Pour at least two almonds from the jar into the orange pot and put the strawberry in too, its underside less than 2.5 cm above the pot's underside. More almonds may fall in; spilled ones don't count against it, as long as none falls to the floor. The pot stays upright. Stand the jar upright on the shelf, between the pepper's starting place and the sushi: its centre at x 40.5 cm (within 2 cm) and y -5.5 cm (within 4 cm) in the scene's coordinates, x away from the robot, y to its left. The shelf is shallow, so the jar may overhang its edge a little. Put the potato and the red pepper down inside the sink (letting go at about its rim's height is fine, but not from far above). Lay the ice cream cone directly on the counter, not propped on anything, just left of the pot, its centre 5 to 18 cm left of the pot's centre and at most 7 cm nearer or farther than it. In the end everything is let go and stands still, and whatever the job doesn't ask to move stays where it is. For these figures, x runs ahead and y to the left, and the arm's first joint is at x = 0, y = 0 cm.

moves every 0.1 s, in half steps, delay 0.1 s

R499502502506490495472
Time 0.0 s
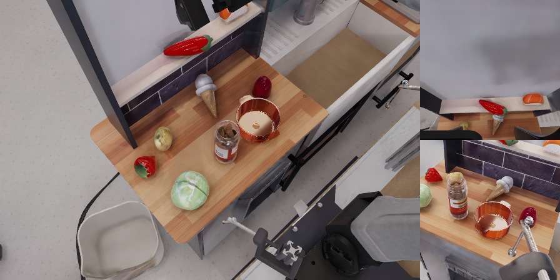C564 R499579335452564559578500563073

R499504504511478488472
R500514510521460478483
R501524513528446469505
R504540515534430458500
R508556516538418448500
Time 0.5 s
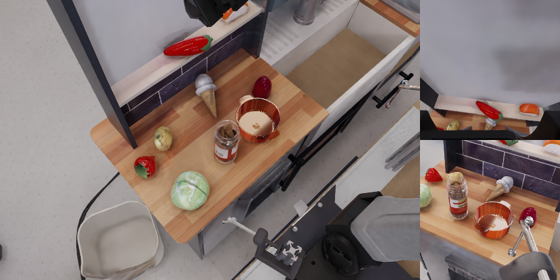C564 R499580336448563557565486575047

R511562518540412442500
R510566520542408439500
R506568522541408441500
R504574525540412442500
R497580528531426451500
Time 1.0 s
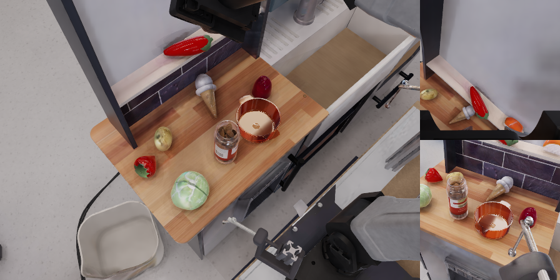C564 R502588340444569546513452587046

R491580528525440459500
R480576527516462475500
R473574527507480488500
R475568517498490493500
R478564509494494495500
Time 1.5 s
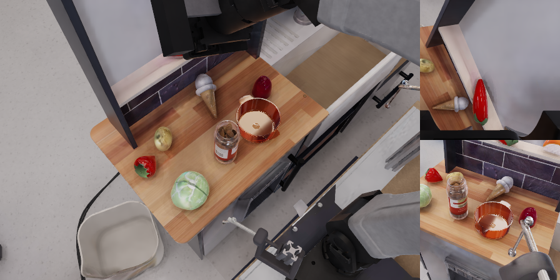C564 R500600345446574540479443579046

R487546501494496495500
R492536494495496496500
R494528491495496496500
R497528490495496496500
R498530489494496495500
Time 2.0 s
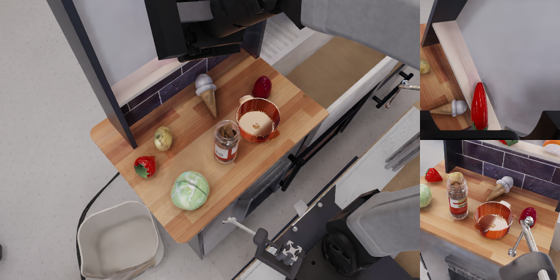C564 R498604347446574540479443579046

R498530489494496495500
R498526489494496495500
R498518493
R500508497
hold
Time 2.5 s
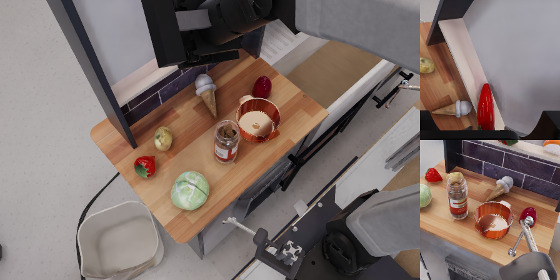C564 R498607346447576537477445580046

hold
hold
R496506502
R492510507500502500500
R490514507
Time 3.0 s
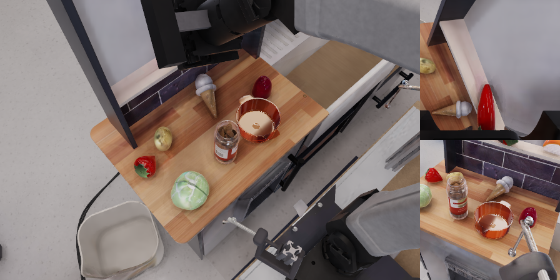C564 R498608346447577536476445580046

R486514509
R488512509
R489510512
R492508511
R494506511
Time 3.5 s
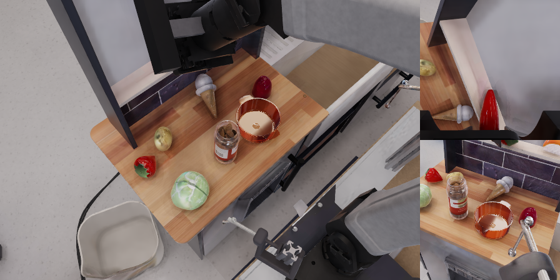C564 R496611346447577535475446580046

R496506509
R496504509
R498504506500504500460
R502504504498504499460
R506494499497504498468
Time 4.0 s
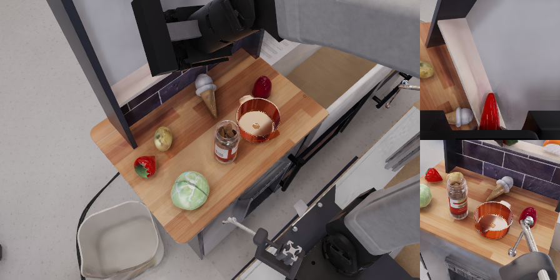C564 R495613347447577535474446580023

R506486495495502496478
R523466499497500498478
R536448504497500498479
R537440514502502501490
R535434523508506503490
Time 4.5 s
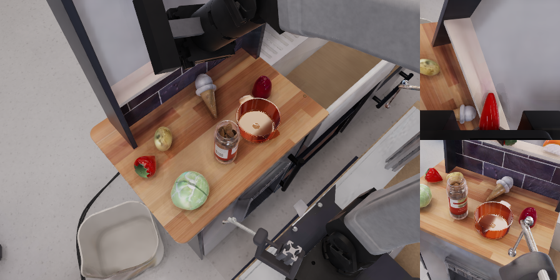C564 R497611346448579532473449582023

R523446517509504504490
R512458507506502505490
R508466503505502504490
R506466505505502504490
R508466506506502505490
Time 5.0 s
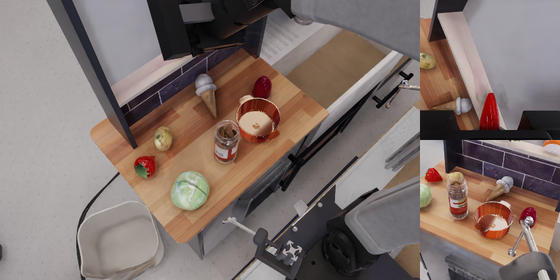C564 R499608348448579533474449582023

R507464508506502505490
R505468506506502505490
R501476506505502504490
R502492501
R501504498
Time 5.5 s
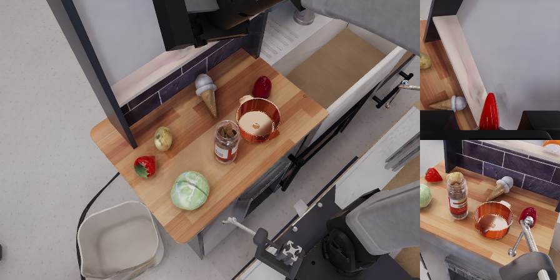C564 R500603349447576536476445580023

R501506498
R501506498
R501506498
R503506500
R501506498
R501506498
R500506500
R500506500
R500504500
R500504500
R500504500
R500504500
R500504500
R500504500
R500504500
R510508500497504500490
R520510500497510500490
R547522500492520501490
R567528500490528503490
R600532506489542504490
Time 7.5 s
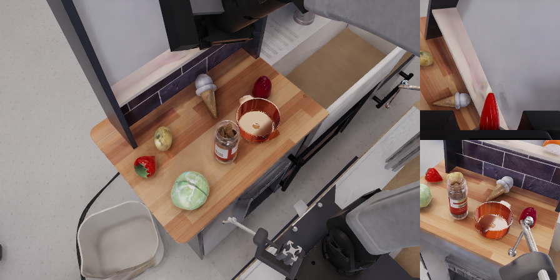C564 R504607349449579536480449584022

R617532509488550506490
R633534521487558508490
R639538530487564508490
R639544538485566507490
R635550542484568505490
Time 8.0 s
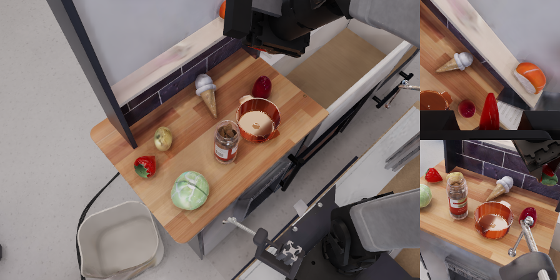C564 R532616351464583542514460591022

R634560551482568504490
R636562558482572504490
R632556577489570502490
R625550597496568499490
R600560601504552498490
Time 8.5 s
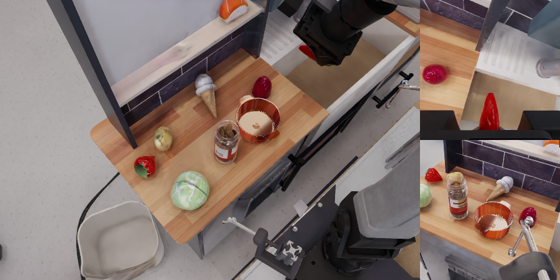C564 R562633360482591538560479578022

R578570597508540496490
R550584574511522496490
R534590562512512494490
R526592546512506494490
R522596531509504494490
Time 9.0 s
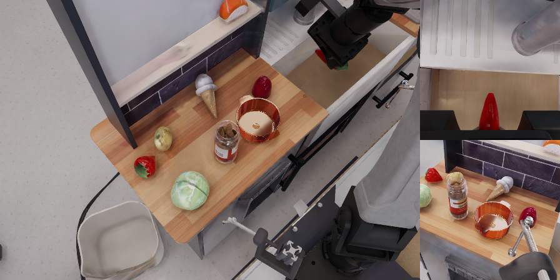C564 R571651369488591539571481568022

R517582510504504495490
R513562499500504497490
R511528506502502497524
R509508514506502495524
R509500514506502495523
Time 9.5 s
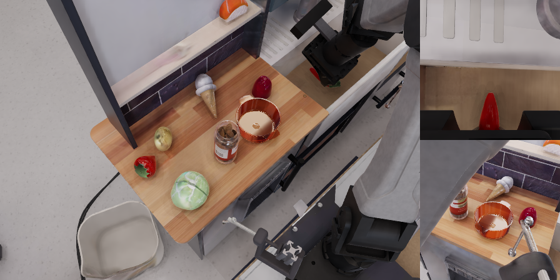C564 R572664369488592537572482567043

R509502512504502495500
R508502509
R507502508
R507502508
R505502506
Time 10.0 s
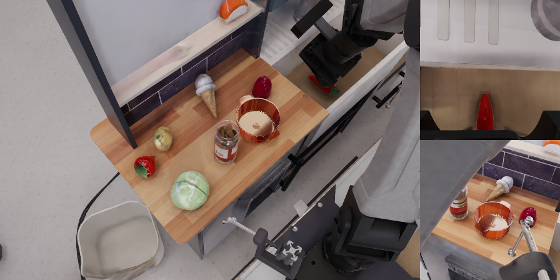C564 R572664370489592538572481567046

R502500507
R501498506
R501498506
R501496506
R499496504
R499498504
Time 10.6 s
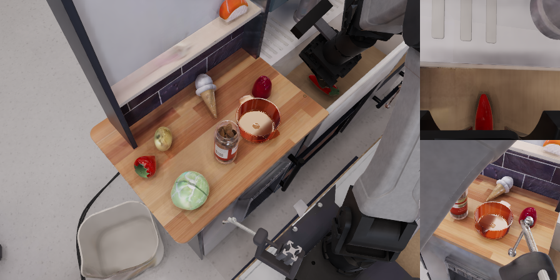C564 R573665370490592538572480567046

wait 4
R497490488496500502500
R495480476492500501500
R492446464488500503500
R490410456486500502500
R480358456492502504528
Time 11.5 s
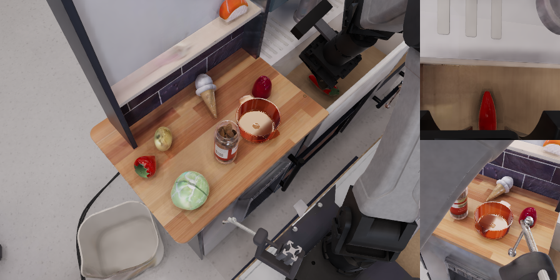C564 R572663367489594534572484567046

R474326458498504506528
R454326441502508511518
R433342419501508516500
R409370391496508519500
R398392372491510523500
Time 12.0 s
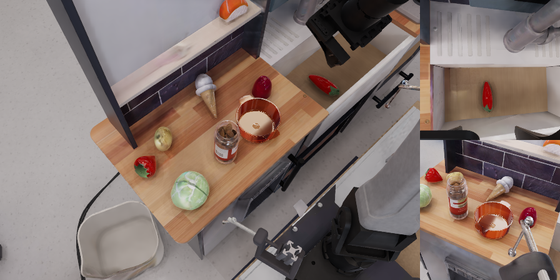C564 R568631362489591541575481563075

R393414359488512526500
R392424356490514527500
R391440355493516527500
R390452357494520528500
R390476357495520526500
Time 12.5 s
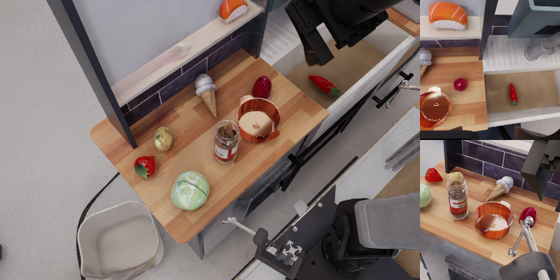C564 R545609340478585547581488558075

R394496357495522526500
R410512369495516521500
R425518385494514518500
R453518416494508511500
R471518439495500504500
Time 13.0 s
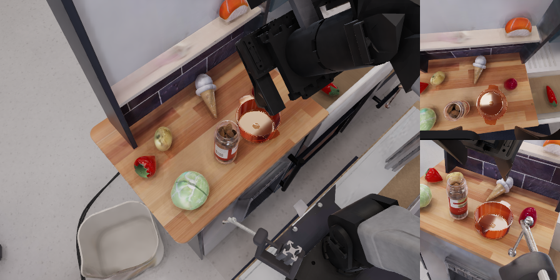C564 R525606319467580549582498558075

R493516462
R505516476
R511518481495504496500
R513518482
R511516481
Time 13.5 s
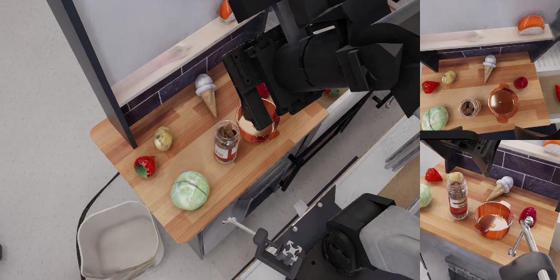C564 R522607315466580549582500557075

R510514483
R507512483
R506508489
R503506492
R502502497
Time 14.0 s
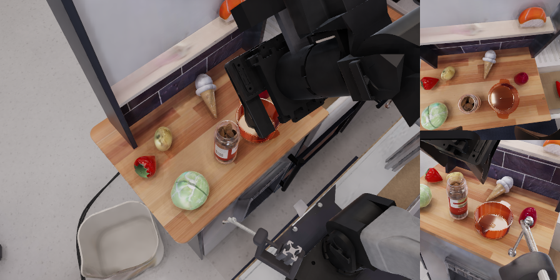C564 R523608313467581548582500557075

hold
hold
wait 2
R494500511508516506500
R492502521516534509500
R473512517529550519500
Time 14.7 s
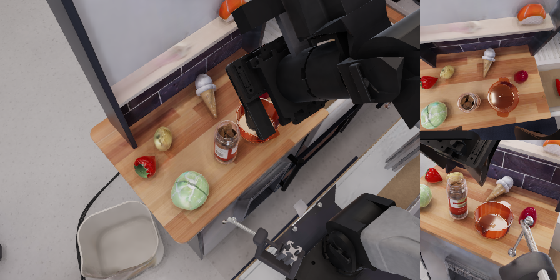C564 R523609313468581549584500555075

R455518517537562527500
R442528502539558528500
R438534497536554529500
R448528494526534522500
R460524493516518512500
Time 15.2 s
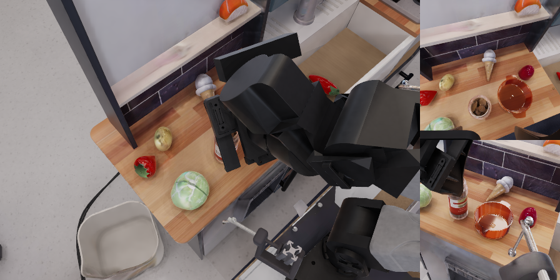C564 R514620306475570567593498537075

R475506504510512510500
R482494511508510509500
R486490512506508509500
R487492511504506508500
R488494509504502505500
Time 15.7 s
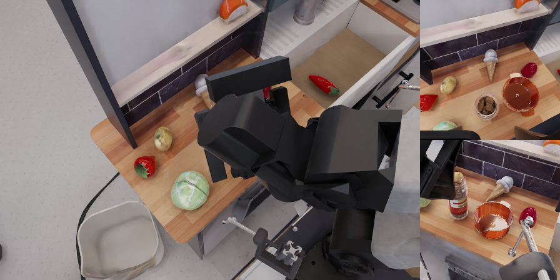C564 R512622305477567570595498532075

R487494508504502505500
R490494507
R492496504
R496496502
hold
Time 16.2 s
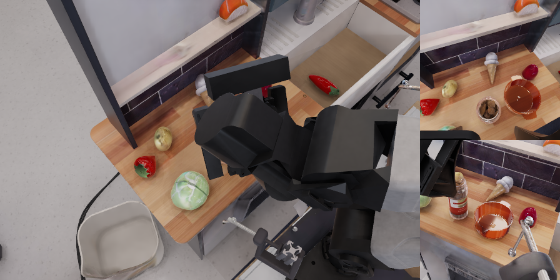C564 R511621306477566572595500531075

hold
hold
R489492514511500508500
R476484529524502515500
R473492537536502522500
R473498540543502522500
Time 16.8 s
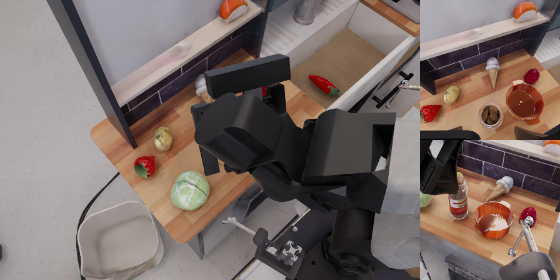C564 R509621309474559577595503530075

R481510533541500518500
R483512530535500516500
R484510525527498515500
R482510521519498511500
R484516518512498507500
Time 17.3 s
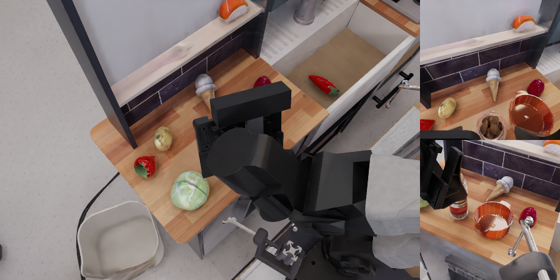C564 R508627313471543585595503531075

R488522516509498504500
R499528512504500498500
R508530509501500496500
R507518508501500496460
R505510506501500498460
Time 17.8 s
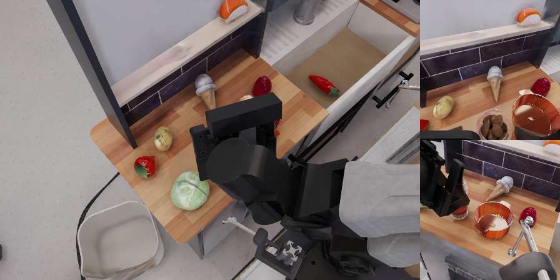C564 R507633314471541586595501531068

R502504504500498500460
R502504501498498499460
R502504501498498499460
R500502500498498499460
hold
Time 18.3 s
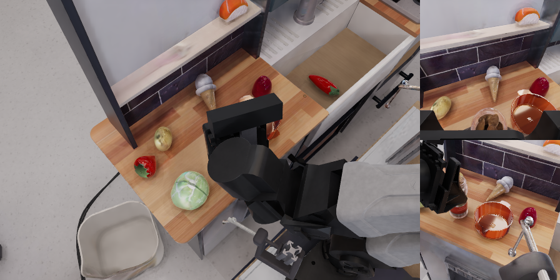C564 R507634315471541587595501531042

R509502494495498494490
R517502487491498488490
R519496481478502493490
R514488478466508500490
R505482476443522517490
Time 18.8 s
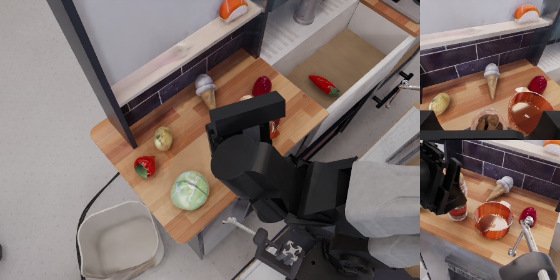C564 R509633314472545585595500531042

R499482474425534531490
R500480480414544539490
R500482480409548542490
R501486486418542537490
R497484490431538533490
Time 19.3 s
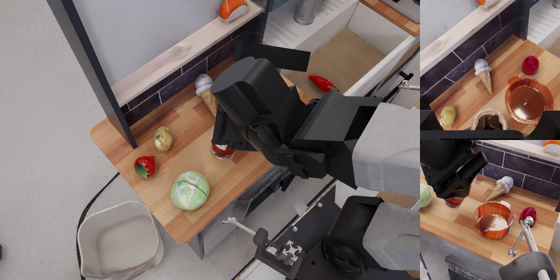C564 R510627317479571567596528500042

R498484496453526523490
R498482503472518514490
R496486499486510509490
R494488498491506506490
R494490495495504504490
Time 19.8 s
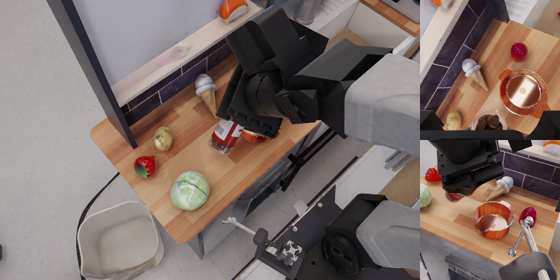C564 R511625319481582554590536478042

R494488498
R494486501
R494486501
R494488501
R497494500
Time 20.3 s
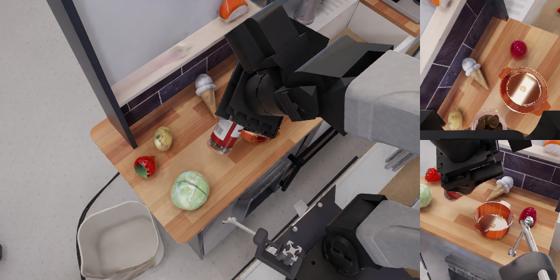C564 R511624319480583553590537476042

hold
hold
hold
hold
hold
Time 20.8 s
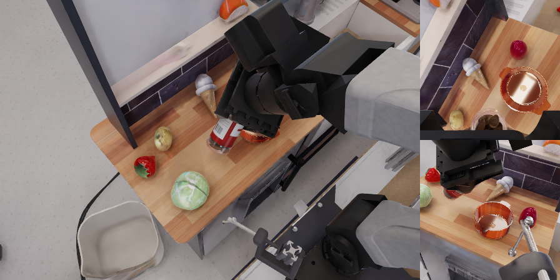C564 R510624319481583552590537475042

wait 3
R495502494490502507490
R489504487481504513490
R488508486463514523490
R489512484449522529490
R493514490434532536490
R493514490425538541490
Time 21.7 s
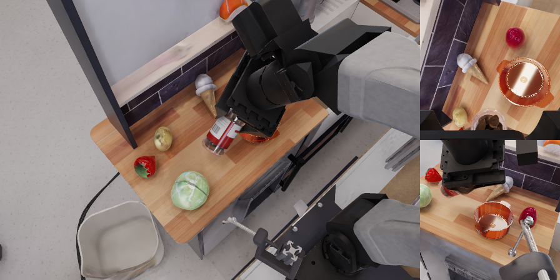C564 R510626319475590536581540457042

R492512491422536545490
R490510490423534547490
R491500488429524552490
R491492488437514558490
R496480489447506562490
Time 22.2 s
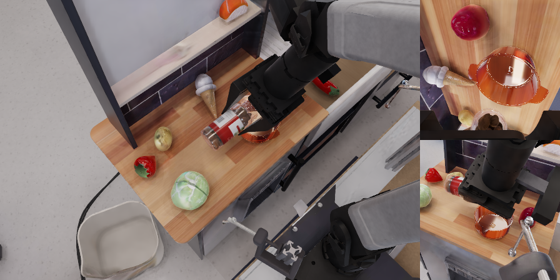C564 R512631321456590501556529423042

R497474490453498567490
R500470490461496563490
R501466488467496558490
R501460486472496551490
R501456488474496548490
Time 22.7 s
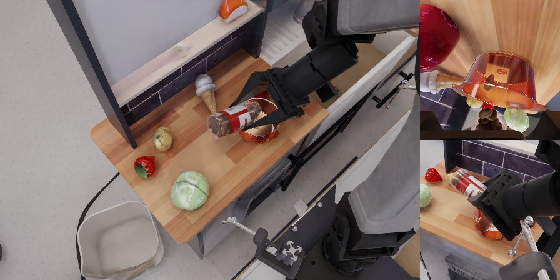C564 R514630323432571483546524414042

R503454492476498547490
R505454494475500544490
R505466496480502535490
R506478499482502524490
R502484497488502516490
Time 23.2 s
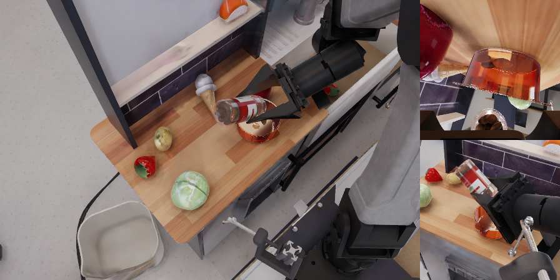C564 R516626324418551474542522412042

R501488496492502511490
R500488493494502508490
R499490494495502506490
R499492494495502506490
R501492496495502506490
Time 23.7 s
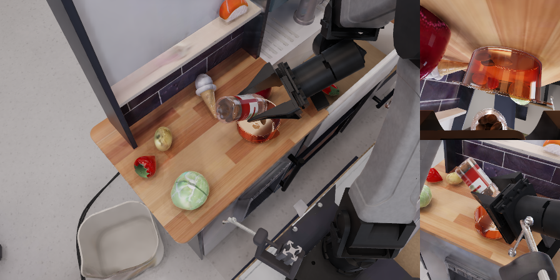C564 R516625325416548473541522411042

R502508501499504494490
R501526508504506481490
R498540509515506459490
R500550507527506440490
R502542504540506422490
